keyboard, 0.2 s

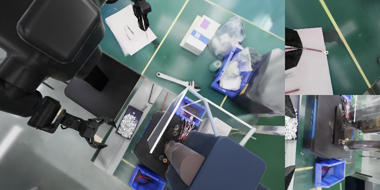R -144 862 -83, 73 57 -36, -43 -1 -90, 95. L 15 984 603, 20 90 -39, -90 1 -44, 4. Camera 1038, 0 99 16, 100 0 0

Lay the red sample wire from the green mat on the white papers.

L> a36 f7 w26 q7 x4
